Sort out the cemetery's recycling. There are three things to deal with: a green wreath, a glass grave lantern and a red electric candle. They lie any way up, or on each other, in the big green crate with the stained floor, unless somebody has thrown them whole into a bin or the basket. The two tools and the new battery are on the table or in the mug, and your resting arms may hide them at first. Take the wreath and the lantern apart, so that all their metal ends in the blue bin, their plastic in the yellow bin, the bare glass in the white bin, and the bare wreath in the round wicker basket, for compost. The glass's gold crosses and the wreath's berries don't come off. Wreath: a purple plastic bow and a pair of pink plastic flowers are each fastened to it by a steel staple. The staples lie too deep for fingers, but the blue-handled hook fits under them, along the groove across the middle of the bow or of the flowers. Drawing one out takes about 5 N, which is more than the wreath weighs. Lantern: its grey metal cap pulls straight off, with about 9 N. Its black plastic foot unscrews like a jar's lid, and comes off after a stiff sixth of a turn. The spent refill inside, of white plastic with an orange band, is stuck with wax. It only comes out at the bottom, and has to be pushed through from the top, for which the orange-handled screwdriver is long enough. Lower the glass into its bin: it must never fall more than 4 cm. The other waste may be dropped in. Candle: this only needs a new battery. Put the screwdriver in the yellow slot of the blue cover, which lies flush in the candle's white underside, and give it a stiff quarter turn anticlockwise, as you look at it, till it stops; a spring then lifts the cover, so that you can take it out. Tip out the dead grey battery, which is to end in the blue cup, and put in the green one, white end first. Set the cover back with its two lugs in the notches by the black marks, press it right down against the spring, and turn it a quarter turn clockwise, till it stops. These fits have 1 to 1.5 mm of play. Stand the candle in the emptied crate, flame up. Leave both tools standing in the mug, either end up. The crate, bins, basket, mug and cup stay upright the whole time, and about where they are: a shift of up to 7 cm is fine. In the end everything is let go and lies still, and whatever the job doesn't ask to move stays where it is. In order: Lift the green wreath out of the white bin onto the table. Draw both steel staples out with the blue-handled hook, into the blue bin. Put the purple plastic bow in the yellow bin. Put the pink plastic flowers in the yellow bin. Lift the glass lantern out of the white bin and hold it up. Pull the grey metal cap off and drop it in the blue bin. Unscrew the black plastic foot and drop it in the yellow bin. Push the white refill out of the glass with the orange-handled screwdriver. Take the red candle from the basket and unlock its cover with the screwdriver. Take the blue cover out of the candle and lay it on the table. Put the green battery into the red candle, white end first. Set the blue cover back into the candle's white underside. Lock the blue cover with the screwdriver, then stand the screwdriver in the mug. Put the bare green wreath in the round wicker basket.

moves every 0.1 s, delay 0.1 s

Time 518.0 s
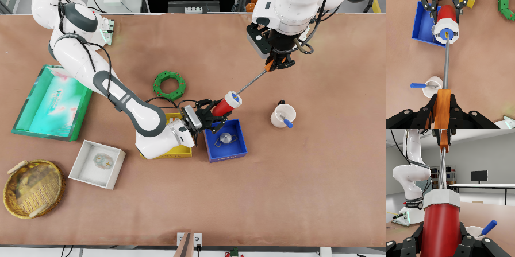C571 R531700341587501550550501413053e394662390 L560660356505600500459502591021e627592452

R496505497 L514484502
R496505497 L513486501
R496505497 L512488500
R496505497 L510490499
R496505497 L510491499
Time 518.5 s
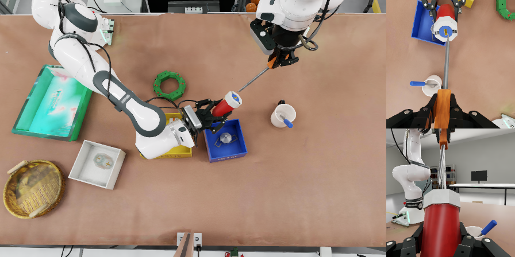C571 R531700341587501550550501413053e394662390 L561658357504600500459501591021e629592453

R496505497 L508492499
R496505497 L507494499
R496504498 L506494499
R497503499 L506495499
R497501500 L506495499
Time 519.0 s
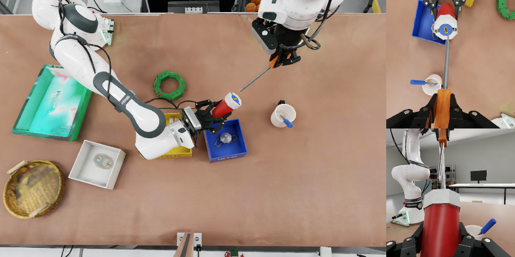C571 R531701340587501549549502413053e394663390 L562657357504600501459501591021e629592453

R497501500 L506495499
R497500500 L506495499
R497500500 L506495499
R497500500 L505495499
R497500500 L503496499
R497501500 L502498500
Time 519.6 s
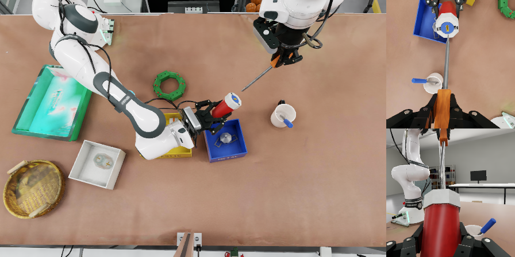C571 R531701340587501549549502413053e394663390 L563656357505600500458502591021e630592453

R498500500
hold
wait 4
R487501509500501505490 L509511503499499496490
R475503518500502510490 L518521506497498493490
R464505525499502515490 L524530509497497491490
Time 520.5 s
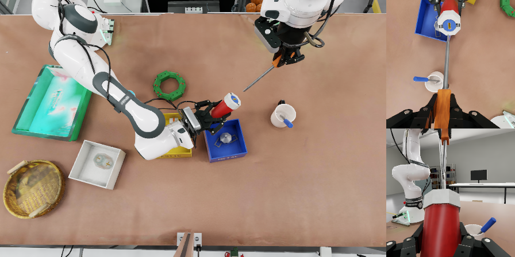C571 R530702340587502549549502413053e393661390 L565656356508600499458504591021e630592454

R456505532498503519490 L527536513497496491490
R450506536498504522490 L528538514496496492490
R449509538498504523490 L527537514496497493490
R446512538498505523490 L527537514495497494490
R445514535498506523490 L528538514495497493490
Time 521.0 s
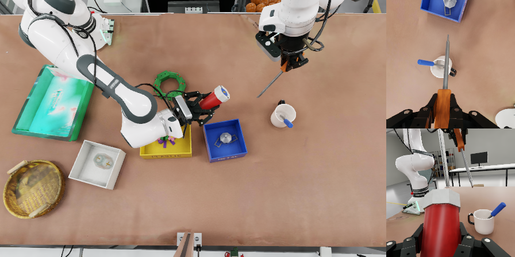C571 R519701349585517549548511413053e382642392 L576667359523597496455514588021e633592456

R445515531497506523490 L527537514495497494490
R443514527497507523490 L527538514495497493490
R441513523497507523490 L528538514495497493490
R441512520497507523490 L527537514496497493490
R439511517496507523490 L527537514496497493490
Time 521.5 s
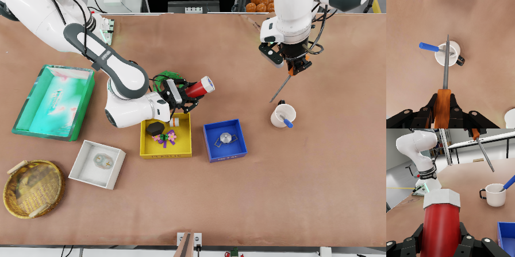C571 R504704360580537547543521412053e376622403 L587679363536593492453525584021e637592458

R437510514495507523490 L528538514496498493490
R438509512495507522490 L527537513496498493490
R437508510495507522490 L527537514496498493490
R436507508495507523490 L528537514495497493490
R437505507495507522490 L527536514495497493490
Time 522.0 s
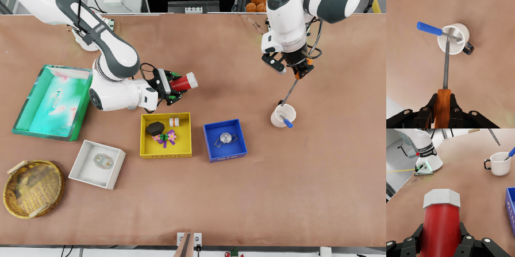C571 R487707367570556544534529410053e373609416 L598691367548587490453535581021e638592460

R437503506495507521490 L518527511497498496490
R436501507495507521490 L509518508
R437500507496507520490 L502509504
R436499507496506520490 L500505501
R436498507496506520490 L499504501
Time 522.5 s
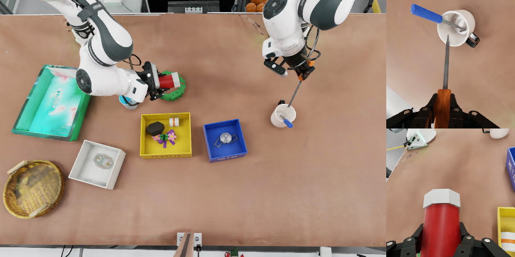C571 R469710371555574540522533408053e373601429 L604698369554583489453541579021e638592460

R438497507496506519490 L499505501
R438496507496506519490 L499505501
R438495508496506519490 L500505501
R439495507496506518490 L500505501
R439494508495506518490 L500505501
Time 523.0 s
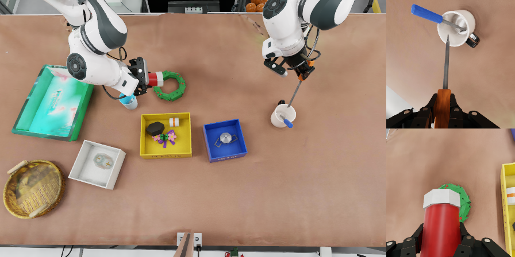C571 R451711375536585537511536407053e372596440 L604698369554583489453541579021e638592460

R439494508495506519490 L499505501
R441494508495506518490 L499505501
R441493508496506518490 L500504502
R440493508496506518490 L500504502
R441493508496506517490 L500504502
